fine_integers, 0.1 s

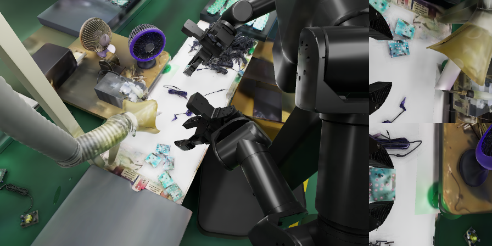R 275 -272 76, 47 -14 -87, -30 -95 0, 51. L 263 79 113, 66 -17 -73, -26 -97 0, 68. Camera 209 492 849, 6 -53 -85, -99 -11 0
27544,-27217,7621,29336,-4475,7795,5142,26349,7950,11250,28156,-3741,11104,6762

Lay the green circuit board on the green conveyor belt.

26912,-30512,7874,29089,-4925,7756,3884,26360,7956,11249,28164,-3731,11095,6814
